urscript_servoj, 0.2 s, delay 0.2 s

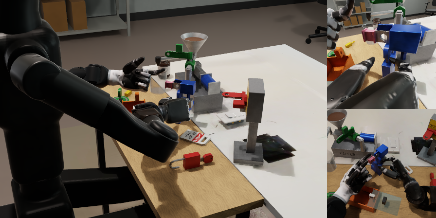R joints -53 -25 81 -7 53 16 -65, 474 24 104, 38 89 -23, 91 -41 -6, 29, tips 15 87 170, 14 132 189, 6 91 124, -9 97 116, -31 110 118. L joints -23 31 -44 -30 -76 -5 42, 410 70 223, 38 -66 65, 84 -5 -54, 74, tips -14 79 165, -14 168 169, -3 111 116, 11 112 111, 34 113 109. Camera -107 -1126 768, 37 79 -48, 91 -42 0
servoj([-0.9291, -0.4448, 1.4155, -0.1195, 0.9337, 0.2822, -1.1424]) # right
rq_move(179) # right
set_thumb([0.015, 0.087, 0.170]) # right
set_index([0.014, 0.132, 0.189]) # right
set_middle([0.006, 0.091, 0.124]) # right
set_ring([-0.009, 0.097, 0.116]) # right
set_little([-0.031, 0.110, 0.118]) # right
servoj([-0.3947, 0.5453, -0.7617, -0.5196, -1.3208, -0.0790, 0.7321]) # left
rq_move(56) # left
set_thumb([-0.014, 0.079, 0.165]) # left
set_index([-0.014, 0.168, 0.169]) # left
set_middle([-0.003, 0.111, 0.116]) # left
set_ring([0.011, 0.112, 0.111]) # left
set_little([0.034, 0.113, 0.109]) # left

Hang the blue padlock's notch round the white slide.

servoj([-0.9114, -0.4802, 1.4291, -0.1823, 0.9288, 0.2835, -1.1794]) # right
rq_move(162) # right
set_thumb([0.015, 0.088, 0.169]) # right
rq_move(46) # left
set_index([-0.014, 0.167, 0.169]) # left
